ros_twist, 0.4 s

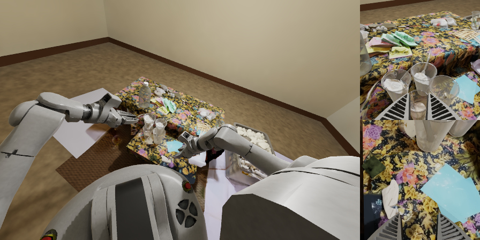R 365 -301 73, 35 16 -92, 57 -82 7, 48. L 540 -69 252, 32 -75 -58, -92 -39 0, 22. Base. Head -26 48. Camera 45 -1 767, 59 -43 -68, -37 -90 24

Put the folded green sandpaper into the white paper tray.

right_twist: {linear: {x: 0.012, y: 0.146, z: -0.001}, angular: {x: -0.12, y: 0.23, z: 0.71}}
right_gripper: {position: 0.050}
left_twist: {linear: {x: 0.000, y: 0.000, z: 0.000}, angular: {x: 0.00, y: 0.00, z: 0.00}}
left_gripper: {position: 0.024}
cmd_vel: {linear: {x: 0.000, y: 0.000}, angular: {z: 0.000}}
head: {pan: 0.00, tilt: 0.00}
